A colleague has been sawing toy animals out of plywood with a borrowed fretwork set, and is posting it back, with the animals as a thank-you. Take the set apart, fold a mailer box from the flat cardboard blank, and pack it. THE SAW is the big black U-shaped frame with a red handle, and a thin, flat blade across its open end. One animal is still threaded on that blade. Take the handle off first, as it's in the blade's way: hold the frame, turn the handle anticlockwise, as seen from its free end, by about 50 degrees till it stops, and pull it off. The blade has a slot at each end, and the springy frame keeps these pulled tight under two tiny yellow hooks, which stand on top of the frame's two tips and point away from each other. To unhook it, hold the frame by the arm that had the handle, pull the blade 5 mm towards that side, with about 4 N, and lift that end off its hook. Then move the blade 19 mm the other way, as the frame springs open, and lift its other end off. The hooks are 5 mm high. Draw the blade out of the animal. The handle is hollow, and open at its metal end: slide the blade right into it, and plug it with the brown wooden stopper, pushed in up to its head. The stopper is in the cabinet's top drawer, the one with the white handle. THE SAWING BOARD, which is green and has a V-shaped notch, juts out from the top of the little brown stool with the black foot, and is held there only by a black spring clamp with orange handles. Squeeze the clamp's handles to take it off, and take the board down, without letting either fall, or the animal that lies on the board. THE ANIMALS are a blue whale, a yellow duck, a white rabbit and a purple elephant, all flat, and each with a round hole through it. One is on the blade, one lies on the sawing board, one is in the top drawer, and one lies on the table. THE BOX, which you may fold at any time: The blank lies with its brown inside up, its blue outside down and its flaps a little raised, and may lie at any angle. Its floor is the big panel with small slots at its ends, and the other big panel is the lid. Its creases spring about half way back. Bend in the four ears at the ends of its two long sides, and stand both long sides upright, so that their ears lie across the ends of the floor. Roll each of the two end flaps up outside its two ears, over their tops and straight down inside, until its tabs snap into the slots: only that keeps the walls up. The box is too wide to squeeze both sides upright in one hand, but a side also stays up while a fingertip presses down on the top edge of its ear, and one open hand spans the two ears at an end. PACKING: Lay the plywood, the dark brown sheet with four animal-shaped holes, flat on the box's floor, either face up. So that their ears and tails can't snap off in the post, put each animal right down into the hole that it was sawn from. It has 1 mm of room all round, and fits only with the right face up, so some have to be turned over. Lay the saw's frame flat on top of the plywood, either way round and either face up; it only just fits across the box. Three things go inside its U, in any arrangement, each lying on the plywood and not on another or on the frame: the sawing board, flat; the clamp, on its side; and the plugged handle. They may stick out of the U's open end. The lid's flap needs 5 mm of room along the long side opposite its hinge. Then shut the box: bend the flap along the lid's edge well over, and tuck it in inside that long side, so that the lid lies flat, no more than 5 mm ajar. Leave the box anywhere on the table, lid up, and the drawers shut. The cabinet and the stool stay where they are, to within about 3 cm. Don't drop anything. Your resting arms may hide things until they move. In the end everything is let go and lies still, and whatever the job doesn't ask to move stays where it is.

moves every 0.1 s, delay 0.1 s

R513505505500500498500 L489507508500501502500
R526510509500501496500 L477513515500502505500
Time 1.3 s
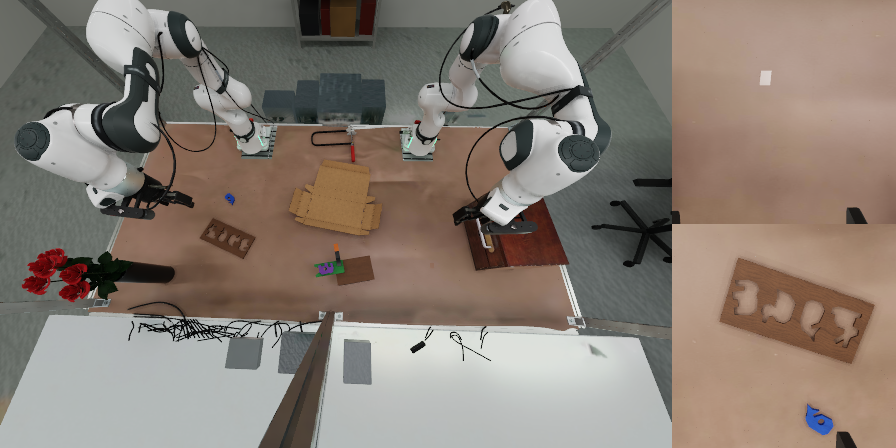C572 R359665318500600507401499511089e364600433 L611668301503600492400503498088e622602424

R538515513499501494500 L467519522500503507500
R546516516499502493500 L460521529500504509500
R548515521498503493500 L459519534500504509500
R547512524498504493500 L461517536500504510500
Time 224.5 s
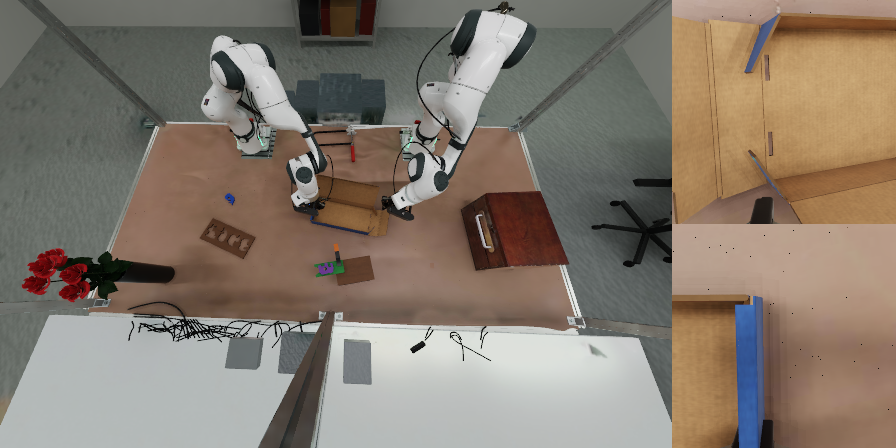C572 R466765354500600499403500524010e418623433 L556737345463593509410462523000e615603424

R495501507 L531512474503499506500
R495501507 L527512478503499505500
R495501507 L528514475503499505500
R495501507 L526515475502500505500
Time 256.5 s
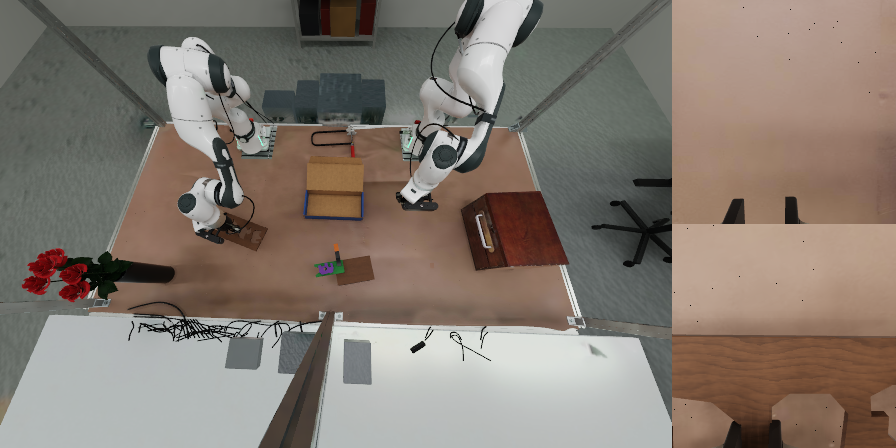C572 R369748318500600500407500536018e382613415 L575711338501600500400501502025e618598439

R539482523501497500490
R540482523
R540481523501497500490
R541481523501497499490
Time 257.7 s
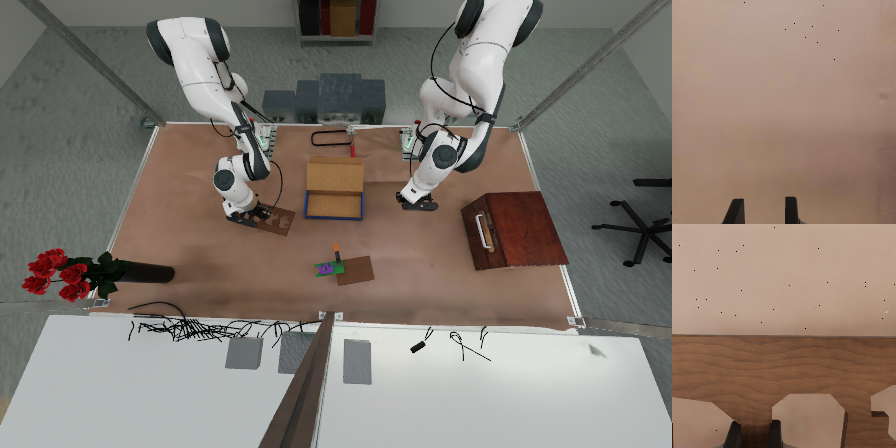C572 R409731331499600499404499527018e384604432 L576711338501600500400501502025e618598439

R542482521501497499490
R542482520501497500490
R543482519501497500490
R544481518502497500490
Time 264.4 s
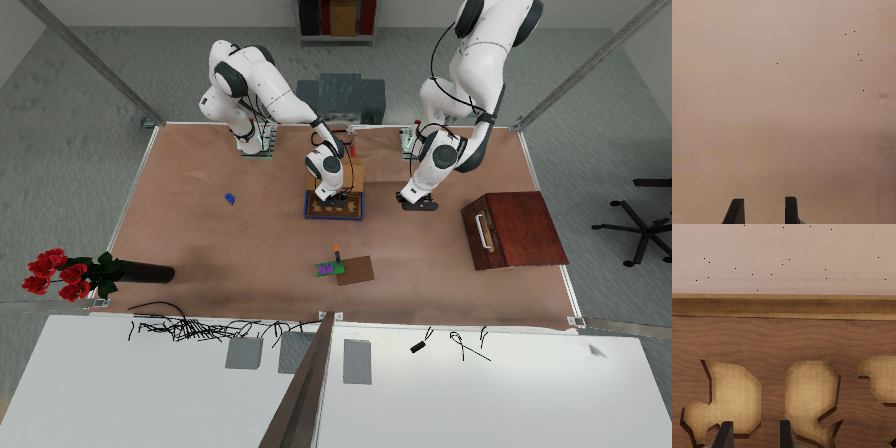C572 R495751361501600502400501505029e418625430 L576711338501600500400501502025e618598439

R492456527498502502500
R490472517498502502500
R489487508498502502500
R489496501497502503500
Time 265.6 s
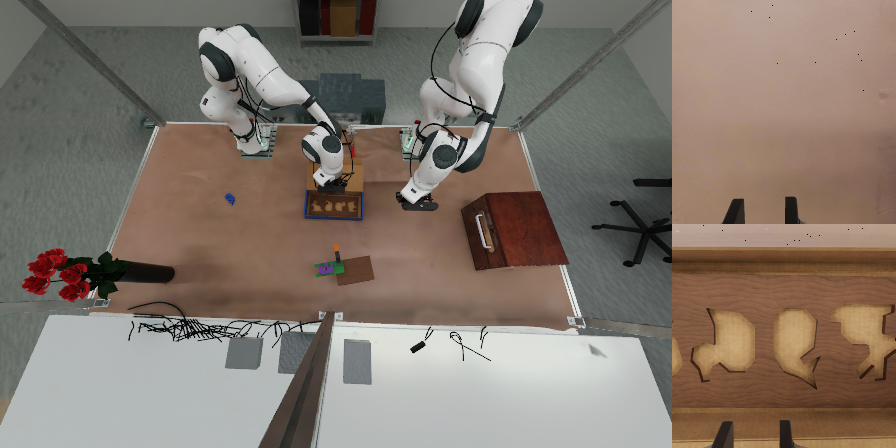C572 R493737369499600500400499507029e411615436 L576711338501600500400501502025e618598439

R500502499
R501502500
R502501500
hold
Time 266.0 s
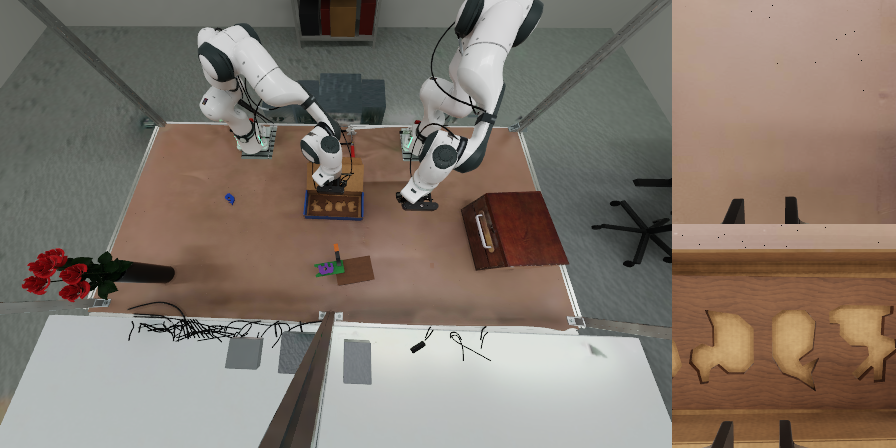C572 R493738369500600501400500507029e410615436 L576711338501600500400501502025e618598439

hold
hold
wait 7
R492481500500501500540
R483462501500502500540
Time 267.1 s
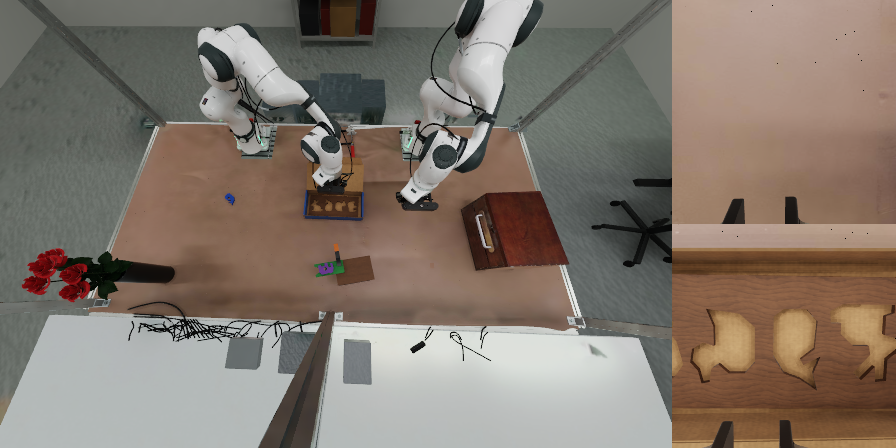C572 R493737369500600500400500507029e410614436 L576711338501600500400501502025e618598439

R468451503500504500540
R455446508501506501540
R445459513501507501529
R440474517502507501517
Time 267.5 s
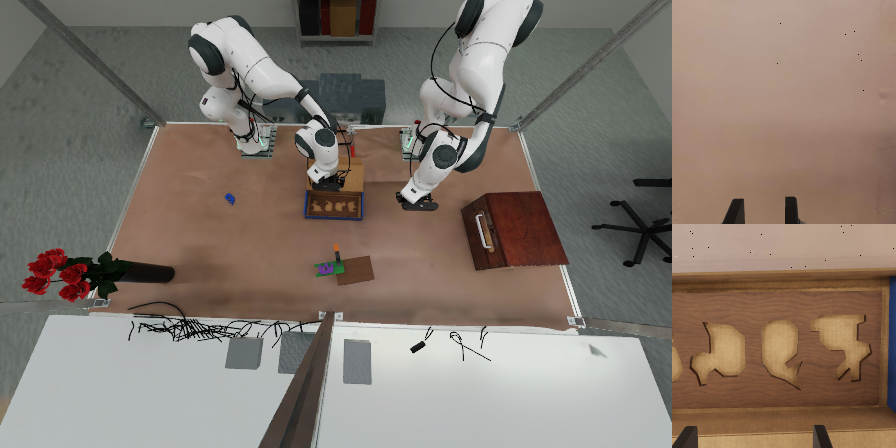C572 R488726366500600499400500510073e404610438 L576711338501600500400501502025e618598439

R442488518502507501505
R442497518502507500500
R444500516501507500500
R446500514501507499500
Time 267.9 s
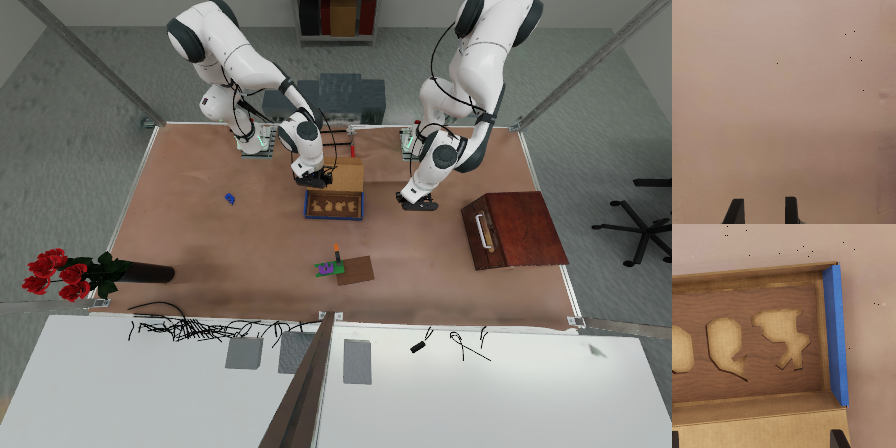C572 R472721368499600500401499516083e393603442 L576711338501600500400501502025e618598439

R446499514500508499500
R446497513500508498500
R447497514500508498500
R446498514501507498500
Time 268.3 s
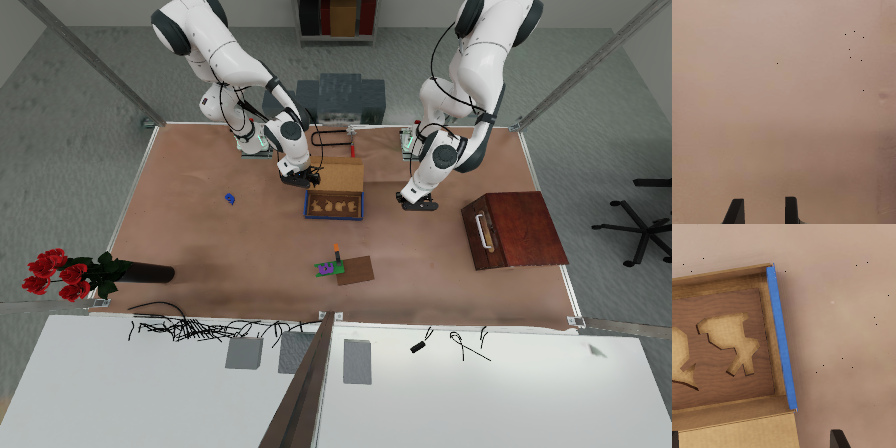C572 R458722370498600500403498523083e384599445 L576711338501600500400501502025e618598439

R446499514501507498500
R448500514500507498500
R449503513500508498500
R449505514500508498500
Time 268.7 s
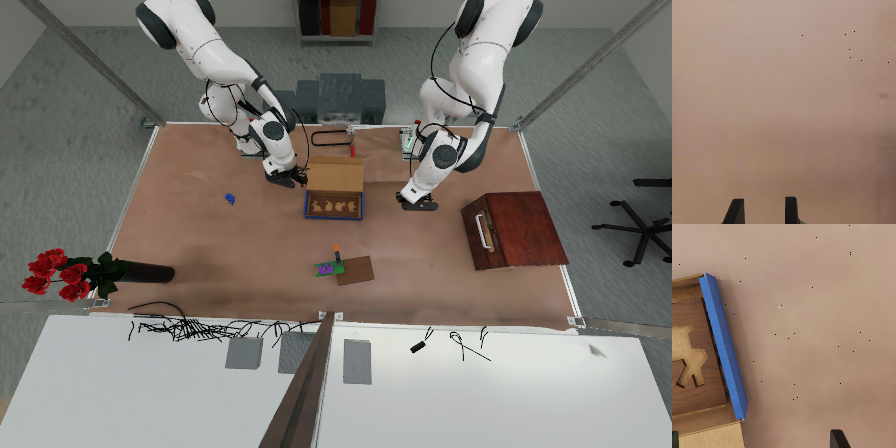C572 R443723371498600500404498529083e375596448 L576711338501600500400501502025e618598439

R451506514500507498500
R451507514500507497500
R451508514500507497500
R452508514500508497500
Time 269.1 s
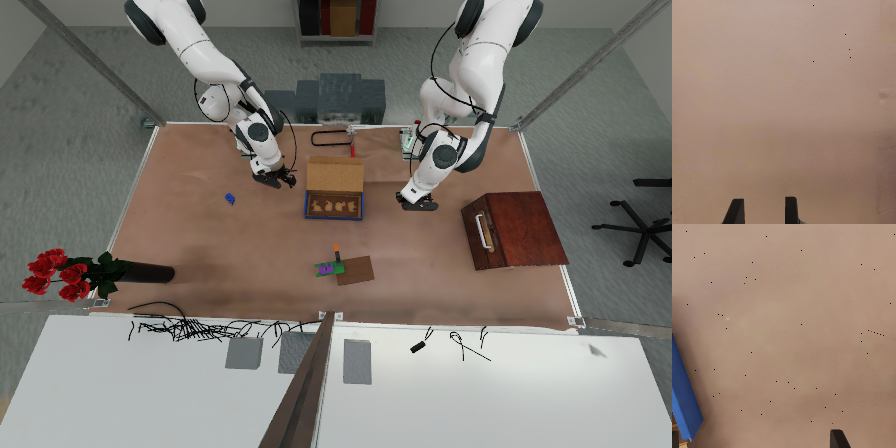C572 R429726372497600500407497536083e367595451 L576711338501600500400501502025e618598439

R452509514500508497500
R452509514500508497500
R454509514500507497500
R454509513500507497500e475500522
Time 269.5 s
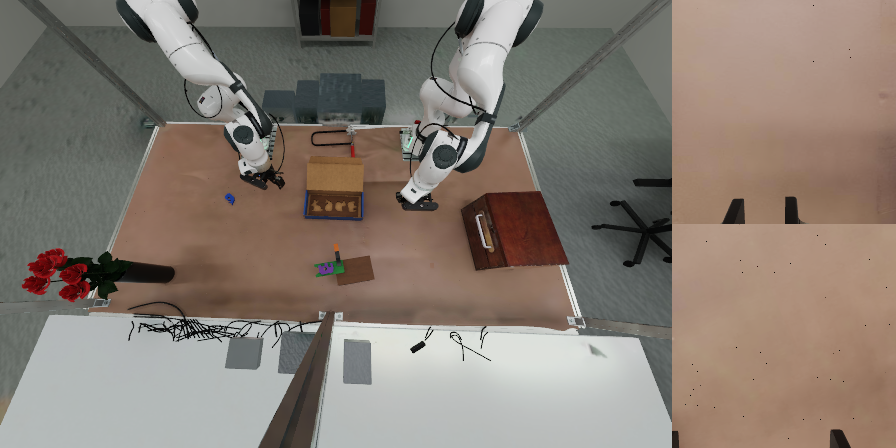C572 R415730373497600501409497542083e361595454 L576711338501600500400501502025e618598439

R454509513499507497500e476500523
R455508513499507498500
R455509513499506498500
R456508514499505497500
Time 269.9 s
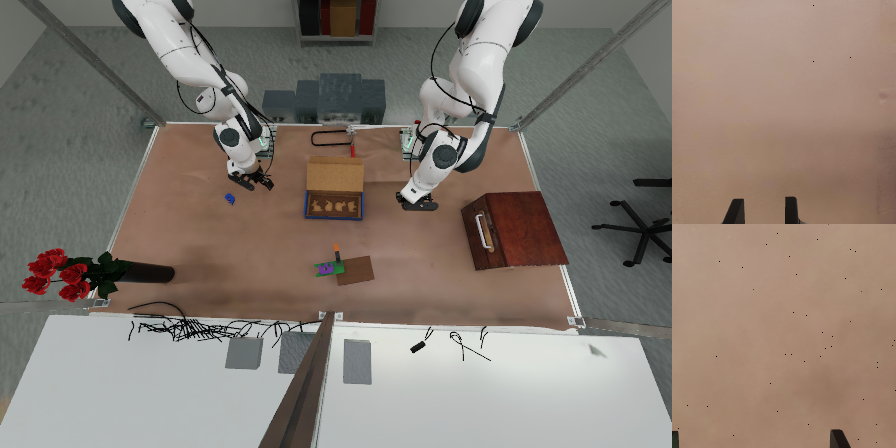C572 R400734375497600501413497550083e356595457 L576711338501600500400501502025e618598439

R457508513499505497500
R456509513499505496500
R455509512500505496500
R457509512500505496500
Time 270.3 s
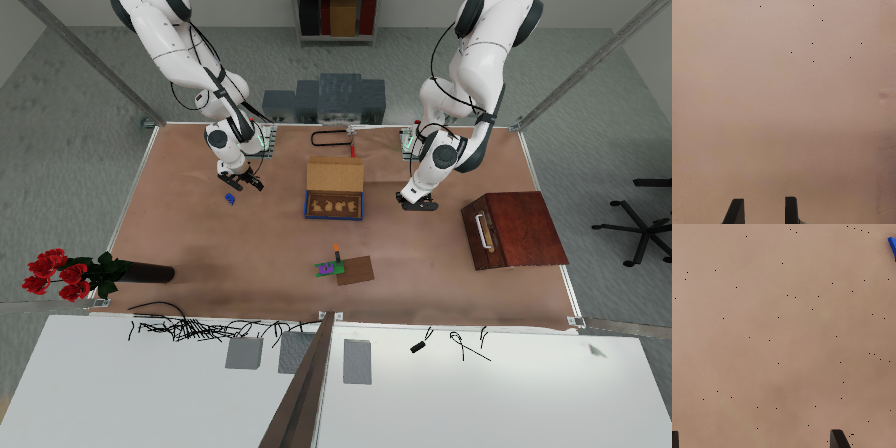C572 R385738377497600501417497556083e353595460 L576711338501600500400501502025e618598439

R457509512499505497500
R457509511499505497500
R459509512499505497500
R458510511499505497500
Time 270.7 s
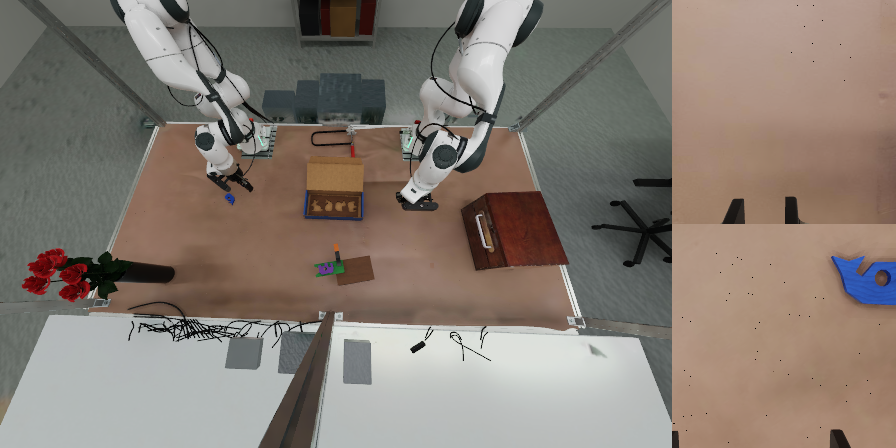C572 R370742378497600501421497561083e351595461 L576711338501600500400501502025e618598439

R458510511499505497500
R461510510499504497500
R472508509499503498500
R476508507499502498500
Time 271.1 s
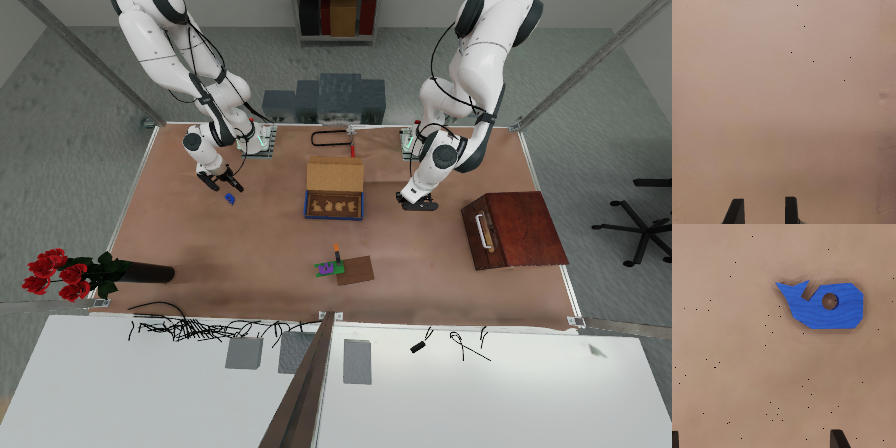C572 R358744380499600500425499566083e349595462 L576711338501600500400501502025e618598439

R480509507500502499500
R480509506
R480510506500501499500
R482510505
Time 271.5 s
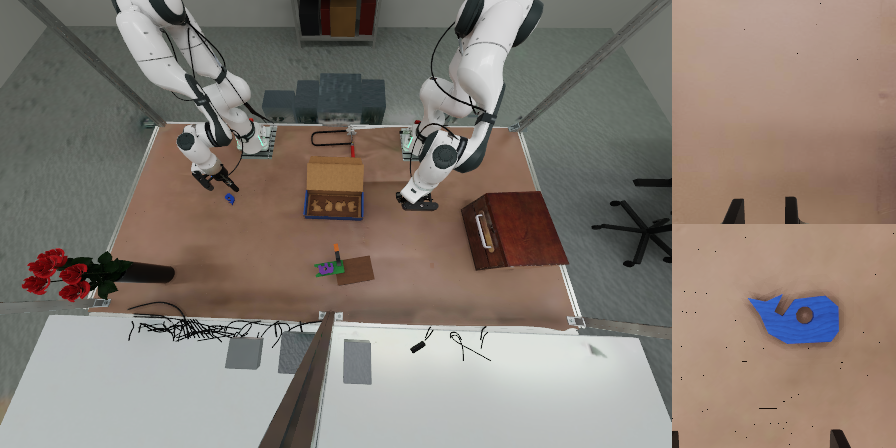C572 R354745380500600500427500568083e349596463 L576711338501600500400501502025e618598439

R484510506500501500500
R486510506
R487509506
R487509506501500500500
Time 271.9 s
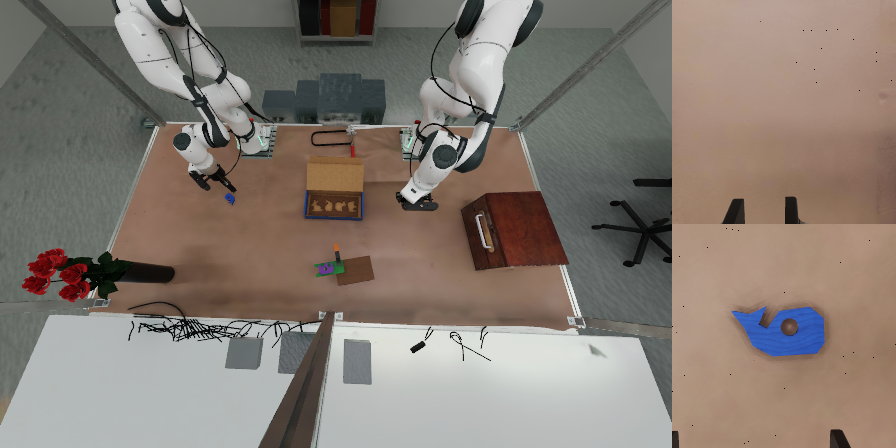C572 R350746381500600499428501569083e348596462 L576711338501600500400501502025e618598439

R487509505
R490508505
R492507504
R494506503
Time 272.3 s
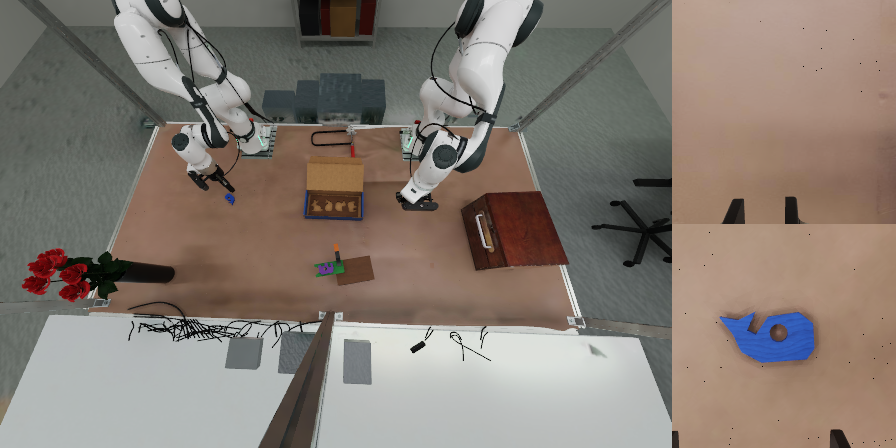C572 R348747381500600500428501570083e348596462 L576711338501600500400501502025e618598439

R495505503
R495505503
R495505503
R496505503
R498504502
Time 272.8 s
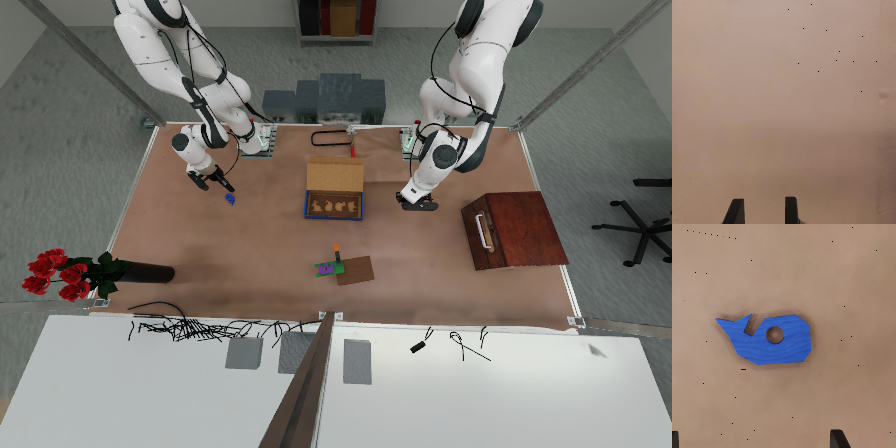C572 R347748382500600500428500569083e349596461 L576711338501600500400501502025e618598439

R500502502
hold
R502500500
R503499500
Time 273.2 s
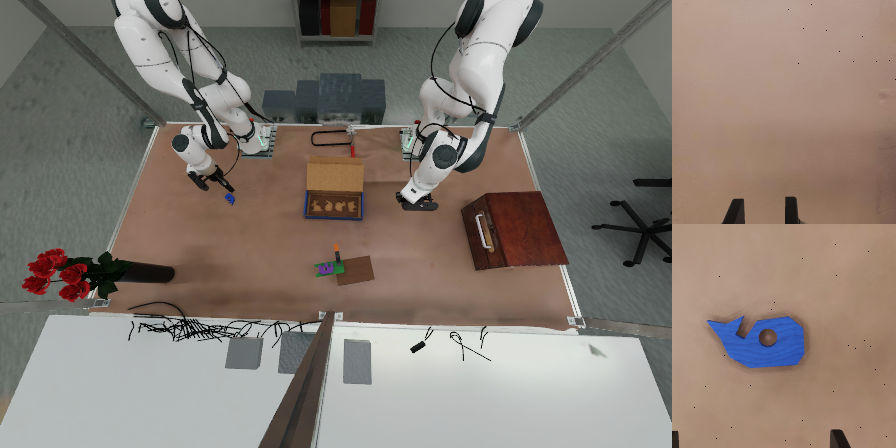C572 R346749382500600500428499569083e349596460 L576711338501600500400501502025e618598439

R502499500
R502499500
R502499500
R502499500
R502499500
R502499500
R502499500
R502499500
R502499500
R502499499
R502499499
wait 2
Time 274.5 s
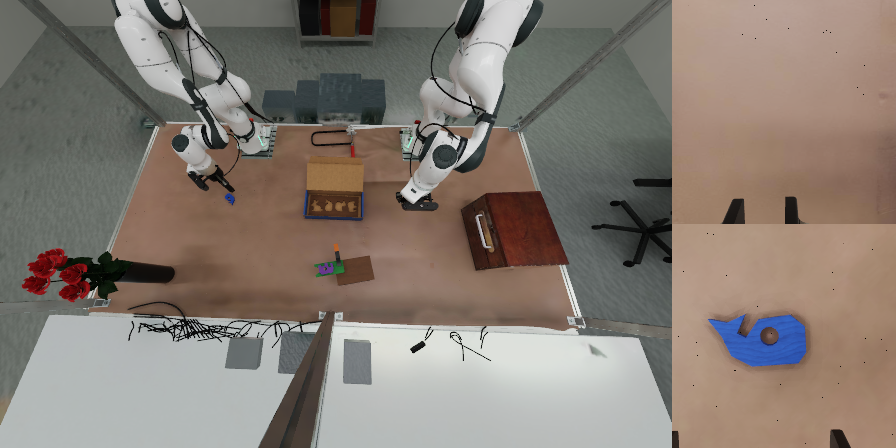C572 R346749382500600500428500569083e350596460 L576711338501600500400501502025e618598439

hold
R500499499e501500501
R497498497500500501500e505499499
R493497495e511498497
R487497493499499502500e517498493
R481499492500498503500e521498487
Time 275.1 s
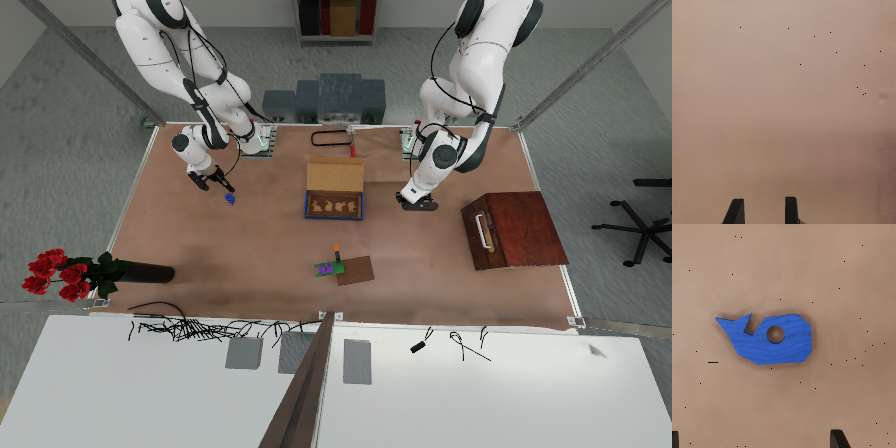C572 R347748381501600500428501569083e351595460 L576711338501600500400501502025e618598439

R478503491500497503500e523499480
R479509492502496503500e523500471
R482514492502496503500e520501464
R486518493503496502500e516503461
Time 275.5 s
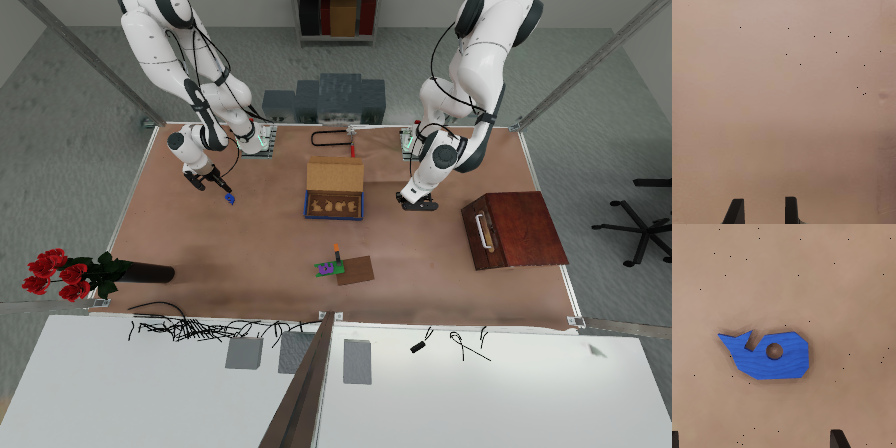C572 R343746379500600497425502567083e357595458 L576711338501600500400501502025e618598439

R490519493503497500500e510504461
R493518494503497499500e505504465
R494515494503498499500e501504471
R495511495e499504478
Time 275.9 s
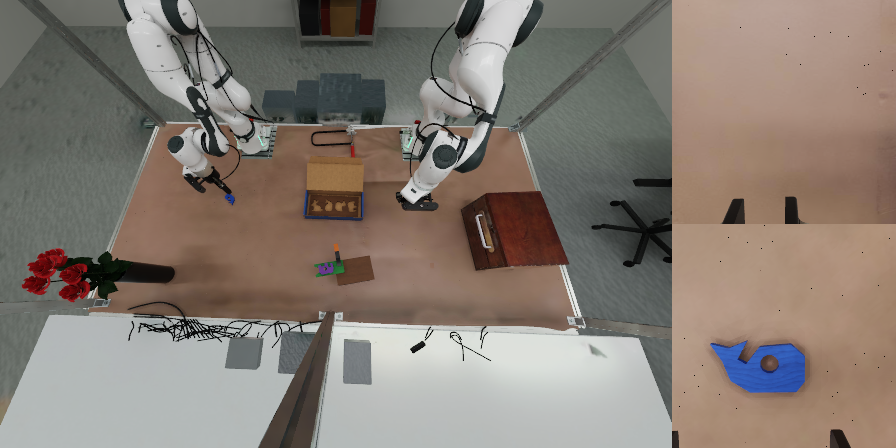C572 R342749378500600499423501564083e361595453 L576711338501600500400501502025e618598439

R496509495
R497507496
R497506496
R497506496
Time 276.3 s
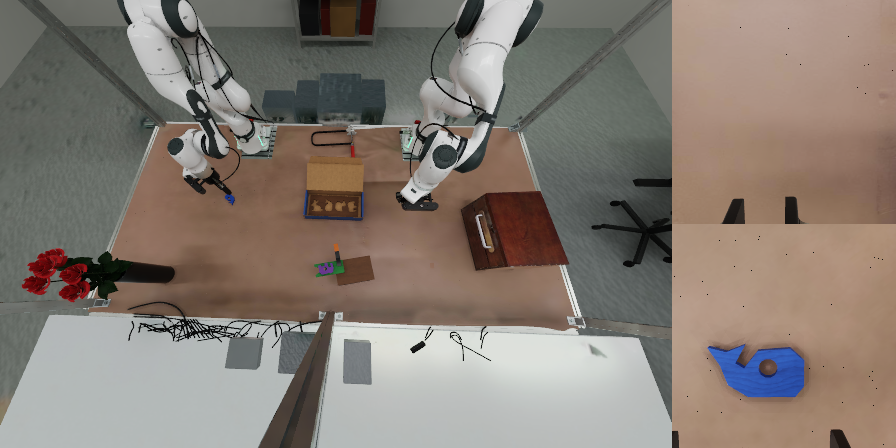C572 R341750378500600499423501564083e361595450 L576711338501600500400501502025e618598439

R497506497
R498505497
R499504499
hold
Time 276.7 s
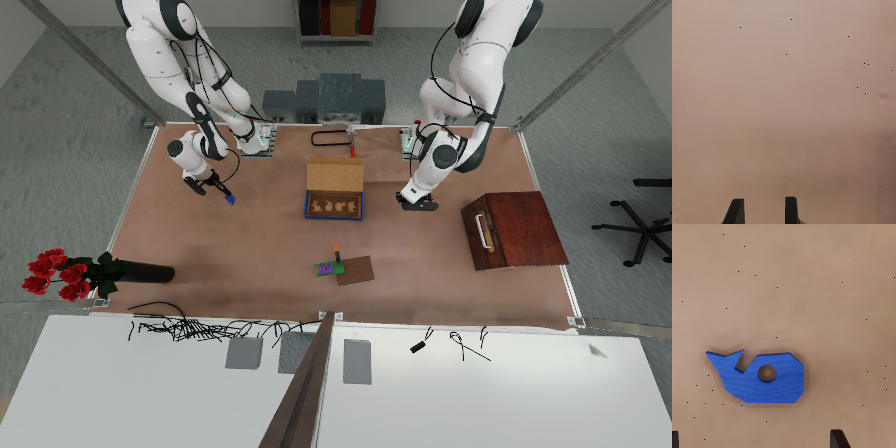C572 R341752377501600501423500564083e360596448 L576711338501600500400501502025e618598439

hold
hold
R500497500
R500497501
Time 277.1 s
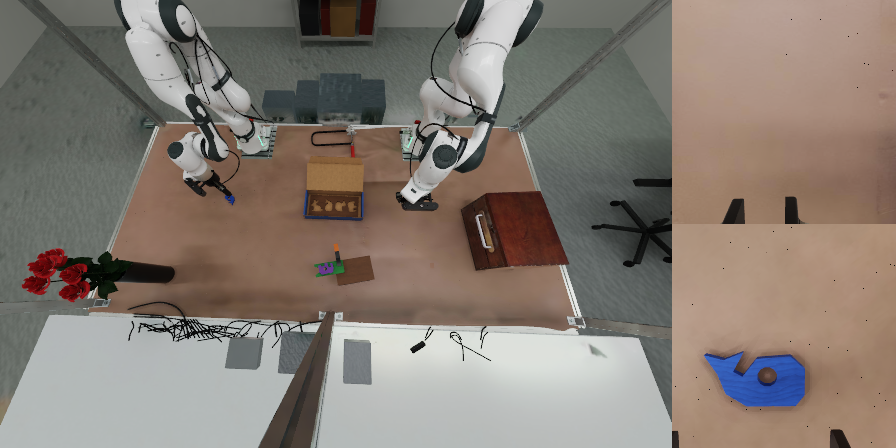C572 R341752377501600501423500564083e360596447 L576711338501600500400501502025e618598439

R500498501
R501498501
R501498501
R501498501
R501498501
R501498501
R501498501
R500498501
R500498501
R500498501
R500498501
R500498501
R500498502
R501499502
R501499502
hold
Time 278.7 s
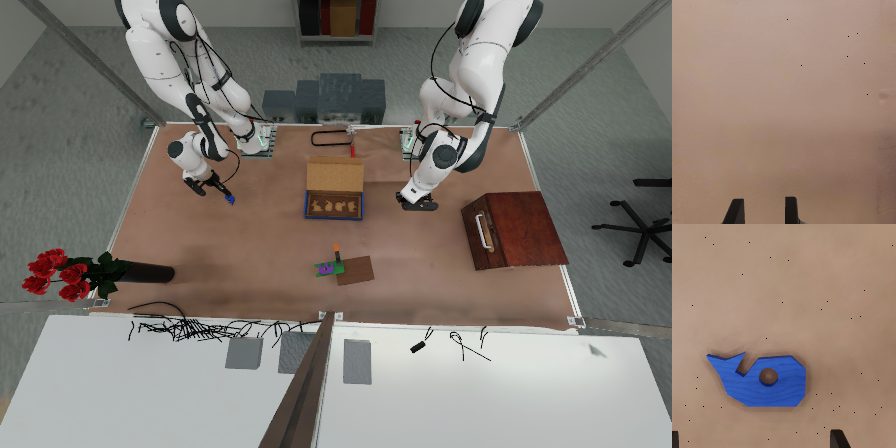C572 R341752377501600500423500564083e360596448 L576711338501600500400501502025e618598439

hold
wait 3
R498515498
R496530496
R495540495
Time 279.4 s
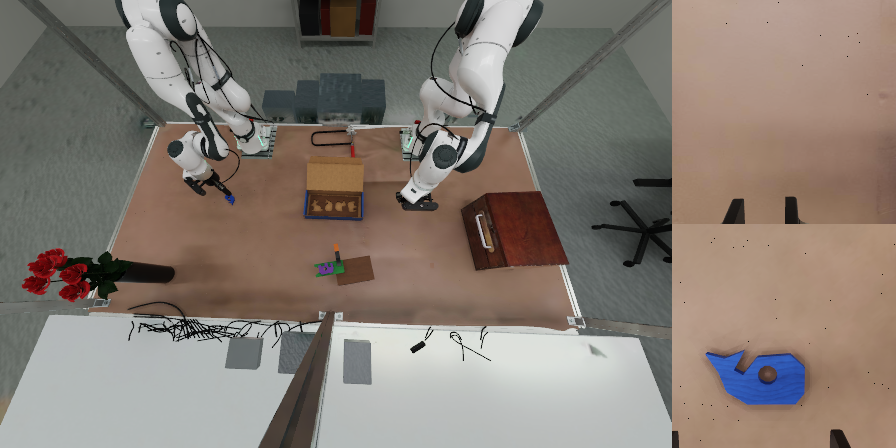C572 R341752377500600500423501564083e360596447 L576711338501600500400501502025e618598439

R494550494
R495549495
R496544494
R496536492
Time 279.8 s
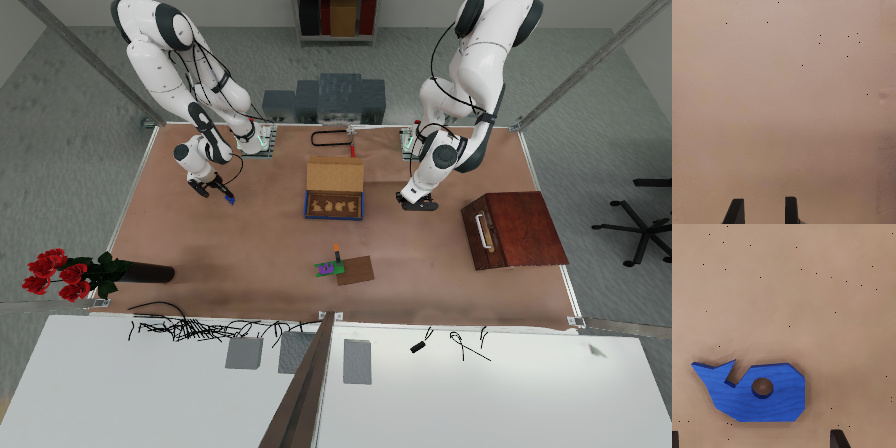C572 R340760378500600499424501565083e358598439 L576711338501600500400501502025e618598439

R497528491
R497523492
R498520493
R498517494
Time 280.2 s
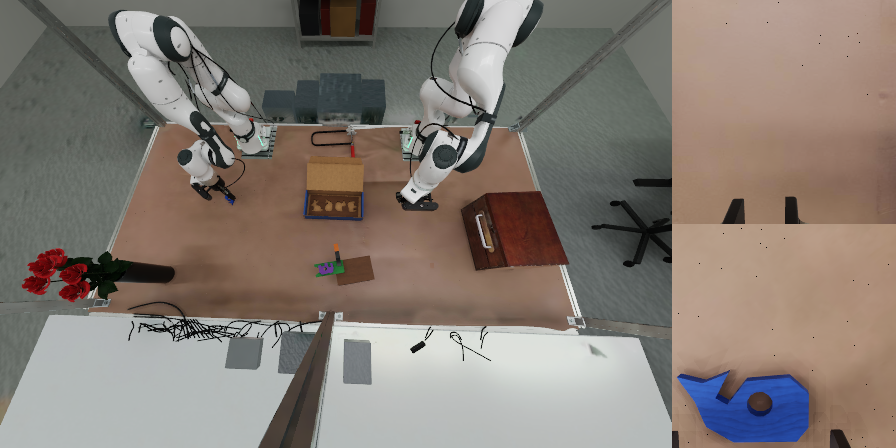C572 R340765377500600500424500565083e356601432 L576711338501600500400501502025e618598439

R497515494
R497514494
R497513494
R498514496
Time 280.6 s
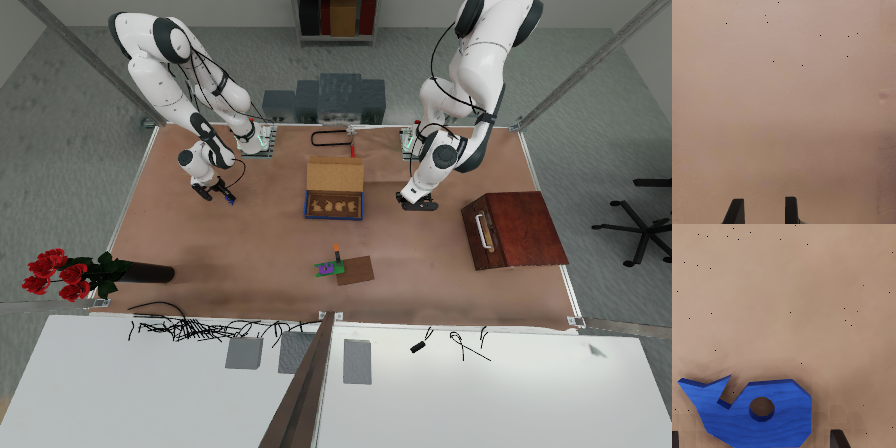C572 R339766376500600499423501564083e355602430 L576711338501600500400501502025e618598439

R499513499
R500510501
R500505502
R501500501500500500460
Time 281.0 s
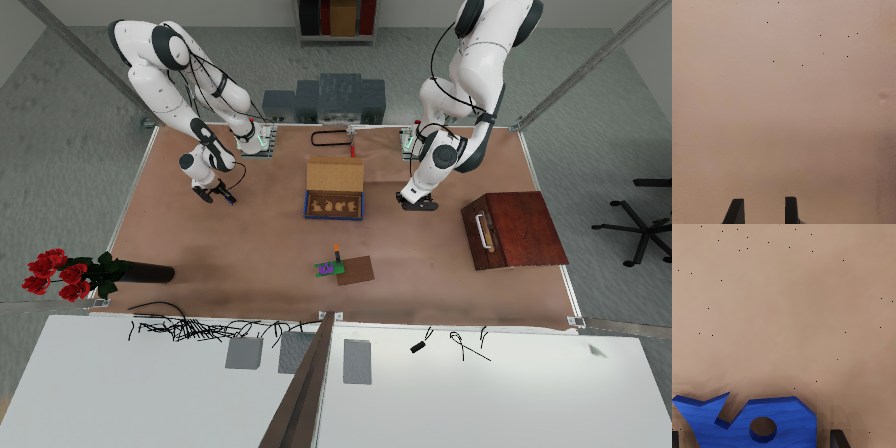C572 R339770375501600501423500564083e354604426 L576711338501600500400501502025e618598439

R501497501500500501460
R501495501500500501460
R502498503500500500460
R503497507501499500460
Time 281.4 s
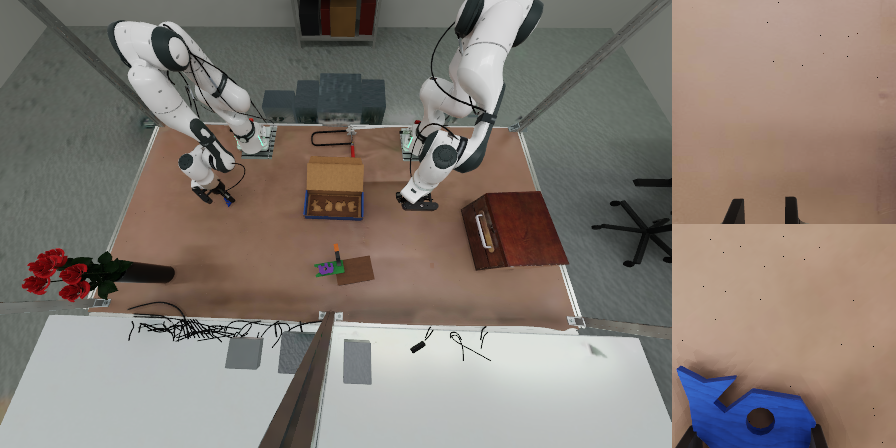C572 R338769374500600499423501564062e354604426 L576711338501600500400501502025e618598439

R503497506501499500460
R503497506501500500460
R503497506
R503497506
R503497506
R503497506
R503487506
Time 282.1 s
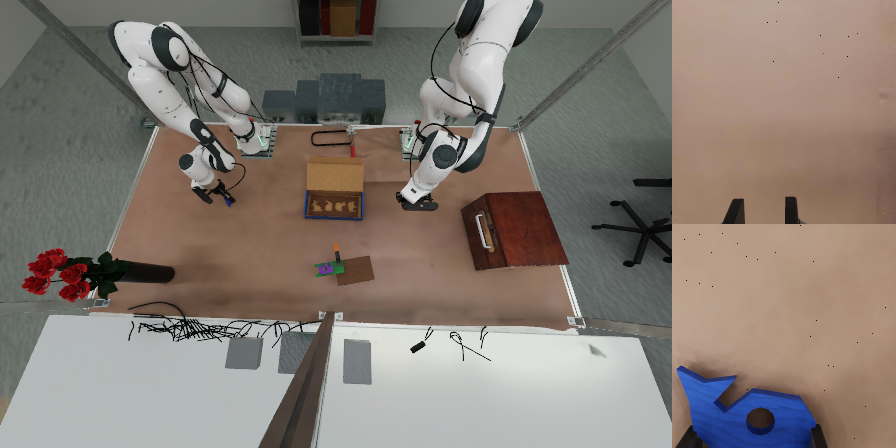C572 R339769375500600500423500564062e354604426 L576711338501600500400501502025e618598439

R502477505
R502466504
R500457502
R500462502
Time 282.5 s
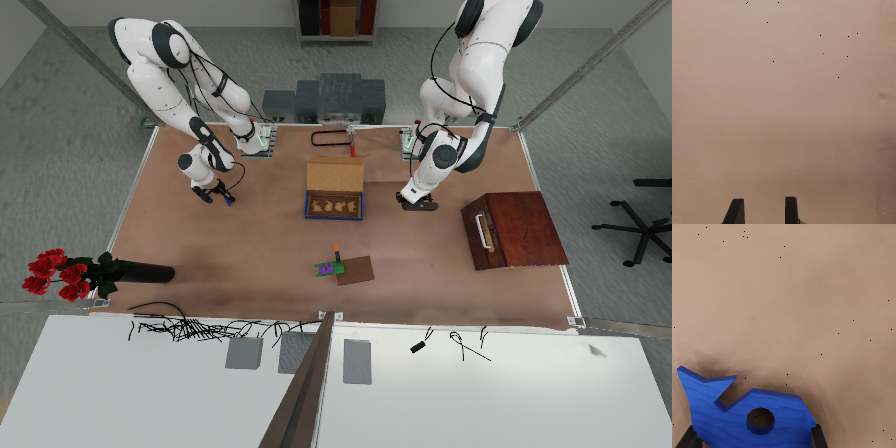C572 R339766375501600501423500564062e355602430 L576711338501600500400501502025e618598439

R500471504
R500481506
R500489507
R500493506
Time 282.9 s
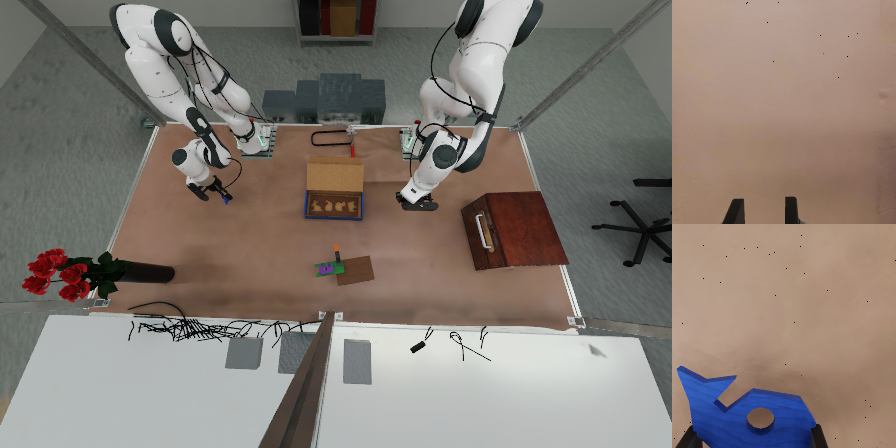C572 R339760375501600500423501564062e357599436 L576711338501600500400501502025e618598439

R499493504
R499492502
R500492501
R500494501
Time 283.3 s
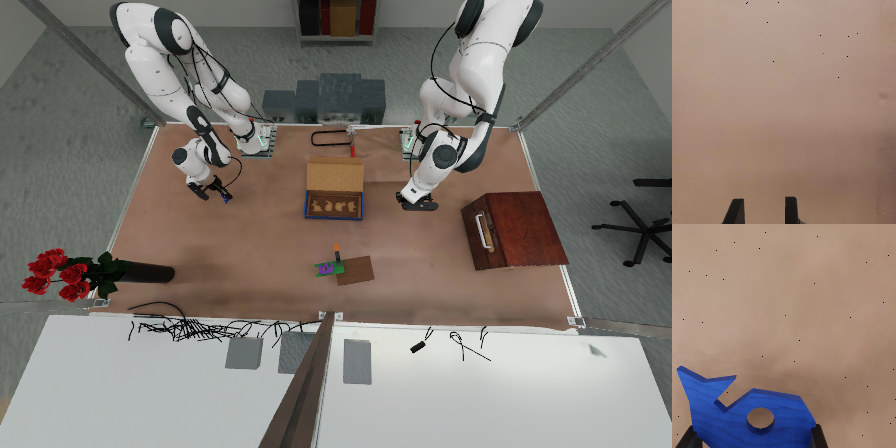C572 R339760376501600501423500564062e357599437 L576711338501600500400501502025e618598439

R500497501
hold
hold
R500502499
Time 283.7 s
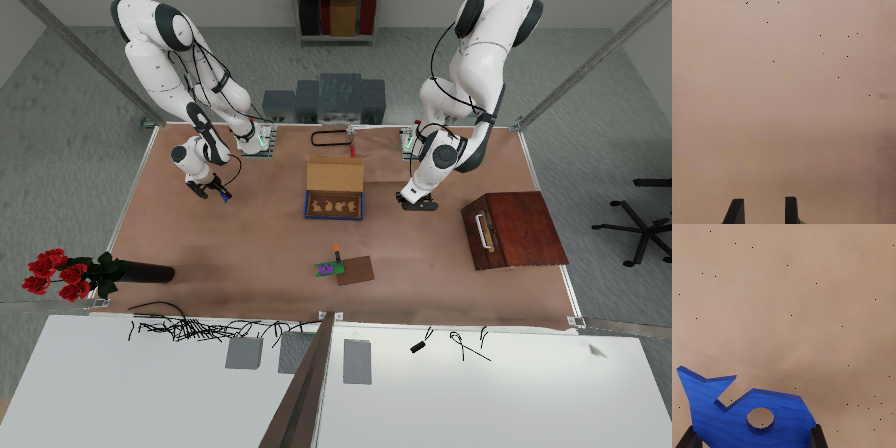C572 R339758376500600500423500564062e358598440 L576711338501600500400501502025e618598439

R500502499
R500502499
R500502499
R500502499
R500502499
R500502499
R500502499
R500502499
R500502499
R500502499
R500502499
R500502499
R511493495498497497490 L495500501503497504529
R523484492496495494490 L489500501506494508529
R530478490495494492490 L484500502508492511529
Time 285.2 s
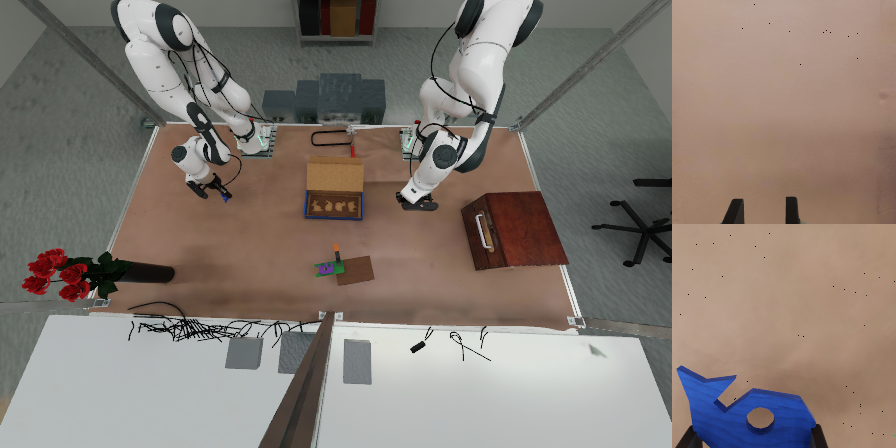C572 R341758376502600500423502564062e359598440 L575711338499600501400499501038e618598439

R539474489493492490490 L481499502510491513516
R544471490491492489490 L480499500512491514500
R546472491490491489490 L479499498512492514500
R548473493489491488490 L478500495512493514500
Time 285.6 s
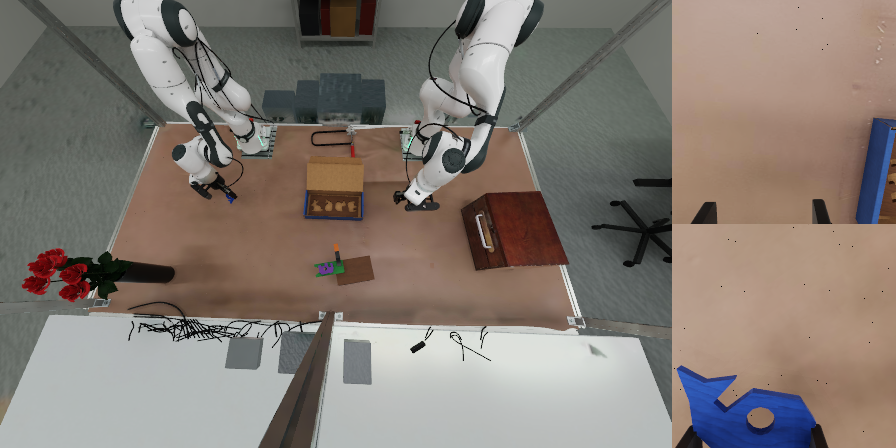C572 R352753372512599494420513558062e362597443 L571711341487599509401488489055e618598438

R549476495489491488490 L477500494511493515500
R547478496489491488490 L476500494511494515500
R547478496489491488490 L476499494511493515500
R547478496489491488490 L476499495511493515500
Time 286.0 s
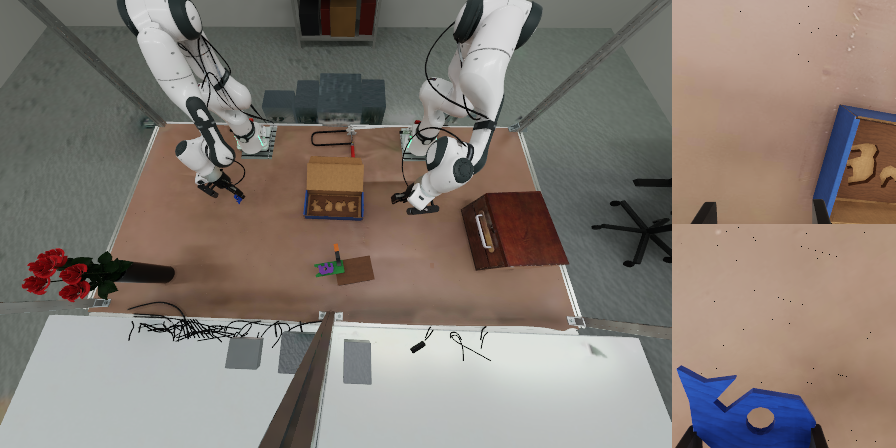C572 R367749369524596488418527550062e364596447 L566711342474595516405477478055e617599435

R546478495489491487490 L477498494511493515500
R547477492488491487490 L476498494511493516500
R547476490488491487490 L476497494510493516500
R546476488488491487490 L476497493510494516500
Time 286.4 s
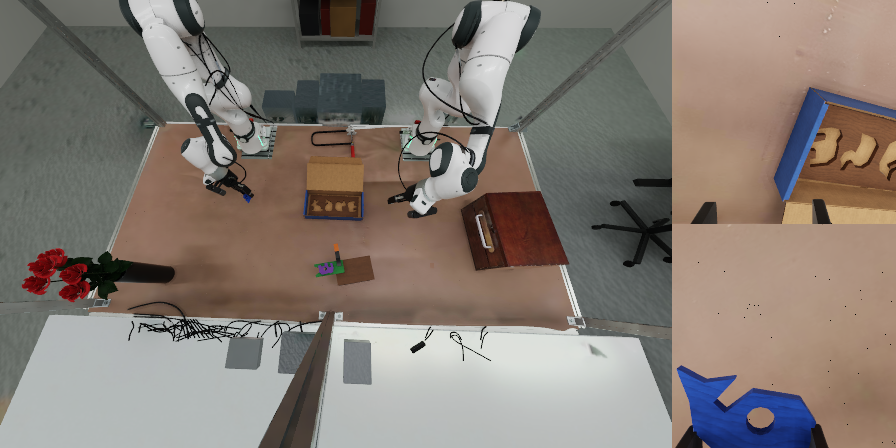C572 R379747368535592484417538541062e366596449 L561711343462590521410470468055e616600432

R547476488488492487490 L476497493510493516500
R547477487487492487490 L476497493510493516500
R546477488487492487490 L476497493509493516500
R547478488487492487490 L476497493509493517500
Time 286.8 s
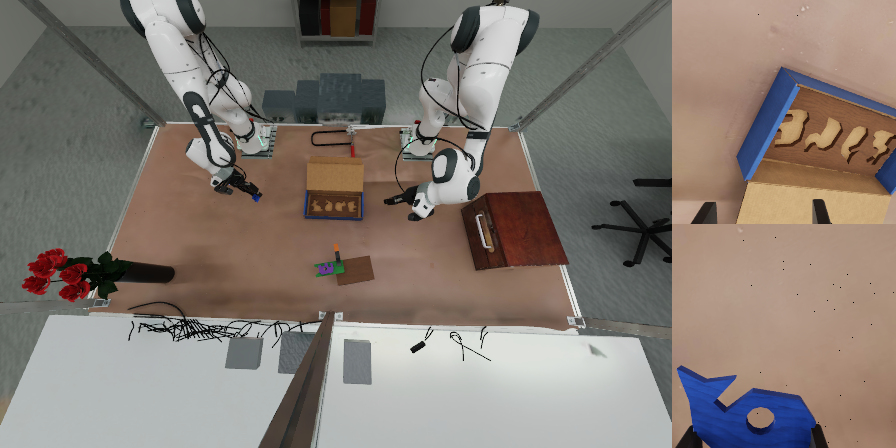C572 R393743365548585480420552531062e366595449 L556711343450582526418463457055e615601429

R547479488488492487490 L475496493509493517500
R546480487488492488490 L476496493509493517500
R546482487488493488490 L476496492509492517500
R547484486488493488490 L475495492509492517500
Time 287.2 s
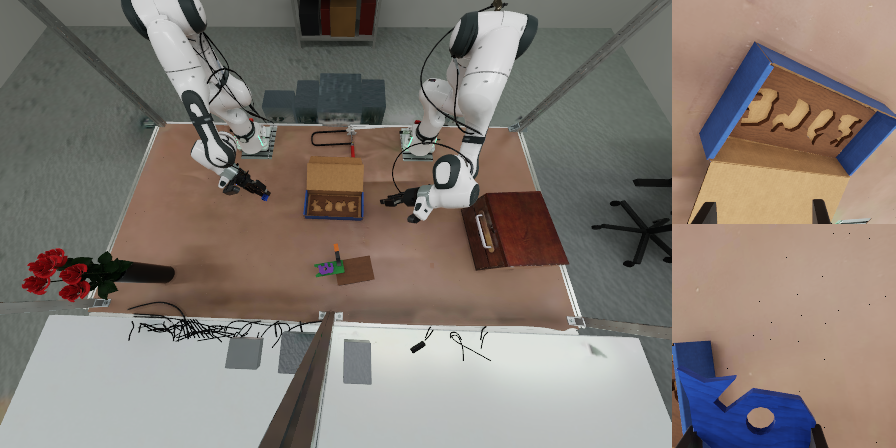C572 R409736363562575476427566517062e367596449 L550711344436572528428458444055e614602426

R546487486489493488490 L476495493508492517500
R546490485489493489490 L475496494508492517500
R546491483489493489490 L475496494508492517500
R545492483489493489490 L476496495508492517500
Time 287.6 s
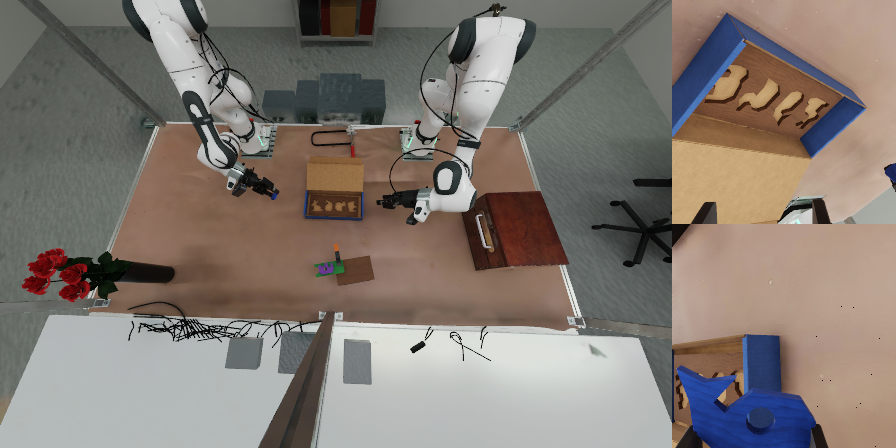C572 R421732361571566475434575507062e368596448 L545710344427562528438456435055e614604423

R546492483489493489490 L477496496508491518500
R547492482489493488490 L478496496508491518500
R546492482489494488490 L479496496507491518500
R547492482488494488490 L479495496507491517500
